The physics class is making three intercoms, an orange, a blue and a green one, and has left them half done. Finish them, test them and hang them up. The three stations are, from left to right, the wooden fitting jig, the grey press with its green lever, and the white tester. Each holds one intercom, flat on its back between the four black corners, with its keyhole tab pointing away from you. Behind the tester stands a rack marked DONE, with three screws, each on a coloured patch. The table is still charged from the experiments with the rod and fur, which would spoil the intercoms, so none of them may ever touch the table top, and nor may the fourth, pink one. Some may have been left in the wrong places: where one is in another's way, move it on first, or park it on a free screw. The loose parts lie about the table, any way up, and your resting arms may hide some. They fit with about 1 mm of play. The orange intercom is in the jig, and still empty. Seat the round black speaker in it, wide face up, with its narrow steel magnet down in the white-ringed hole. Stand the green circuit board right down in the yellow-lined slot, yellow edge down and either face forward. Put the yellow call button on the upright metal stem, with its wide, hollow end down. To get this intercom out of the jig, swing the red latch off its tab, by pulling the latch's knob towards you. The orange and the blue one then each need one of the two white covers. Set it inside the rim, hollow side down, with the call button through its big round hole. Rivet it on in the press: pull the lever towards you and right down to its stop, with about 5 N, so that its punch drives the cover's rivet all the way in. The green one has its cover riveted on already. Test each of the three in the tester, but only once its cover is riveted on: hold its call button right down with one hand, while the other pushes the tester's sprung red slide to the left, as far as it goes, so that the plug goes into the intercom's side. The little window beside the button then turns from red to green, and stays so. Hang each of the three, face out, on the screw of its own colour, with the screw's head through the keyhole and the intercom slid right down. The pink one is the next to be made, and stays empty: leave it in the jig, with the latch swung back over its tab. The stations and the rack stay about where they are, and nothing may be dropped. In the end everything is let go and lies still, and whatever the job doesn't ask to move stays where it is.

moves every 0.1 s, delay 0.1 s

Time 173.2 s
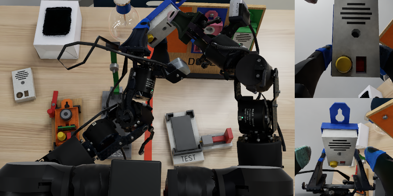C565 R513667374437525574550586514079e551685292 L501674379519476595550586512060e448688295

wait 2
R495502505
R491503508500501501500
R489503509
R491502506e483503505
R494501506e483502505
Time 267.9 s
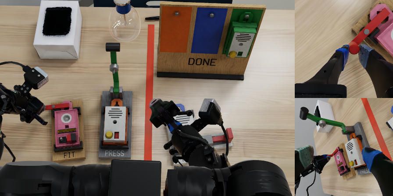C565 R505707341459549577550582474071e545683251 L427743358527591531577499436014e420674293

hold
L500499502
R503506501498496493500 L500499501501500500515
R506512502495491487500 L500499502501500500515
R511515505493486481500 L499500501500500500511
R513518506492484478500 L499500500e493492502
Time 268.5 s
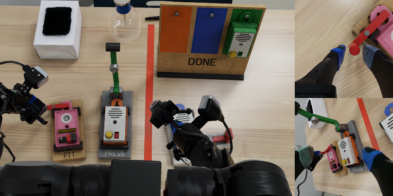C565 R506710341459558570562574474071e548684255 L427743358527591531577499436026e420674293

R515519508492483477500e519504539 L498491498e488488498
R515520507491482476500e514502539 L495483497
R515519507490483477500 L495479498
R515519507491483476500 L496482495
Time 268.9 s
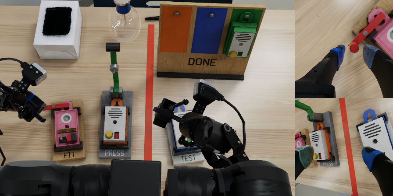C565 R511719343466579551587547484071e556685270 L427738359528591532577499436027e417671292

R516519507491483476500 L497490495
R516520506490482476500e496498535 L499498497e492488500
R514519507491484478500e489500528 L501503497e493489502
R507518506492487482500 L500501498
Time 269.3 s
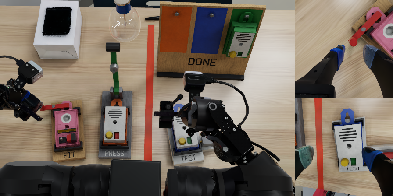C565 R518727345486593533599513503071e559684285 L426735357527591531577499436027e414668291

R504520505495491489500 L498498501
R503522504497495494500
R502517501498498497500
R499509502
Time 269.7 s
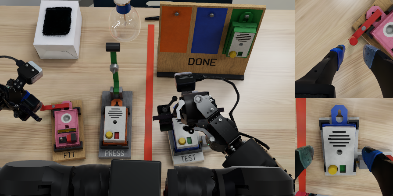C565 R520735346497597525599500513071e556684290 L426735357527591531577499437027e413666291

R499503503 Le496493502
Re497502498 Le496493502
R500499502
hold
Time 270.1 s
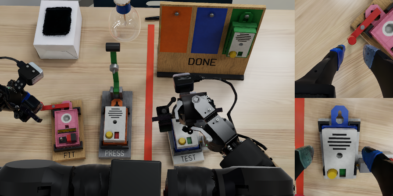C565 R520736347497597526599499514071e555684291 L426735357527591530577498436027e412665292

hold
hold
hold
hold
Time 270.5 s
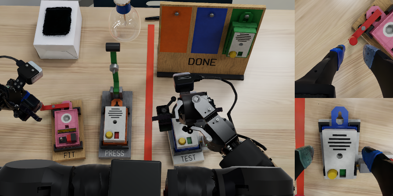C565 R520736347497597526599499514071e554685290 L426735357527591531577499437027e412665292

R500507500
R500512501501501500500
R501514500
R501510499
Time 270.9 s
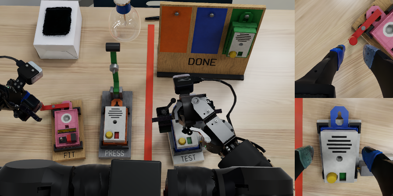C565 R520739347497596526599499514071e554685290 L426735357527591531577499437027e412664292

R501507500
R500507501
R500508501e493504496
R499508500e492504495
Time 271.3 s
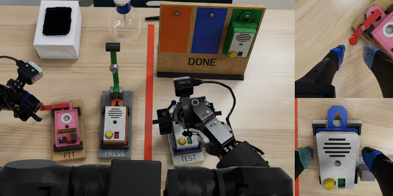C565 R520742347498596526599499514071e552686289 L426735357527591531577499437027e412664292

R499508500
R500506501
R501503501500501500460
R500501501500500501460
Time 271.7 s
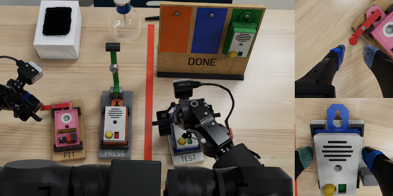C565 R520745347497597526599499514065e550687289 L426735357527591531577499437027e412664292

R500500501501500501460
R500500501501500500460
R500500501501500500460
hold
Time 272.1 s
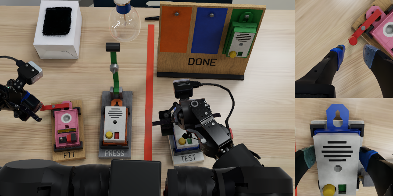C565 R520745347497597526599499514060e551687288 L426735357527591531577499437027e412664292

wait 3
R501490501
R502480502
R503467505506501500490
R504459510511502500490
R507460521522502501490
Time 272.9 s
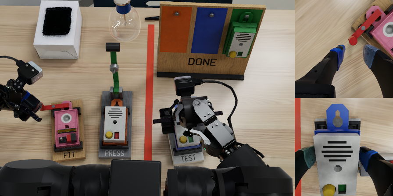C565 R520739346497596527599500513060e552686288 L426735357527591531577499437027e412664292

R510466529529503502490
R513471529531504502490e499504473
R513471530531504501490e493505474
R510471529531504502490
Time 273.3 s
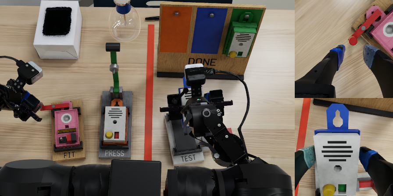C565 R525725357498580560600496509060e556686281 L426735357527591531577499437027e412664292

R508470529531504502490
R510471529531504502490
R511472529531504502490
R513472529531504502490
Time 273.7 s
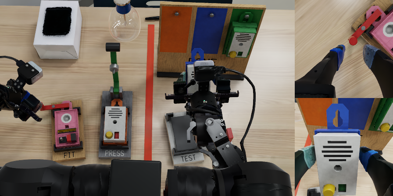C565 R529712371500540592600496502060e552687275 L426735357527591531577499437027e412664292

R513472530530504502490
R512475530526504501490
R510477529523503501490e482503524
R506487524513502501490
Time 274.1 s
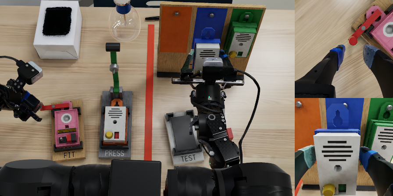C565 R533703381503501600600499497060e547689279 L426735357527591531577499437027e412664292

R503495521505502500490
R500495516
R499494511
R499493506
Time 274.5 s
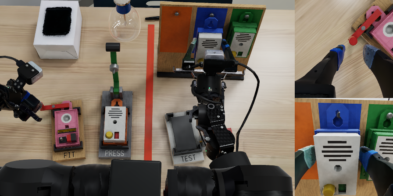C565 R535702387506495600600499494060e544689285 L426735357527591531577499437027e412664292

R499493504
R499492504
R499492504
R499492503503499500490
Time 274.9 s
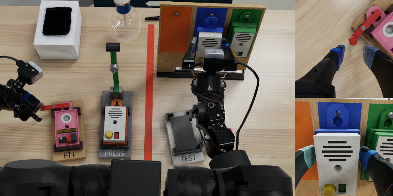C565 R535703388506495600600499494060e543689286 L426735357527591531577499437027e412664292

R499492503
R500495502
R500497501
hold
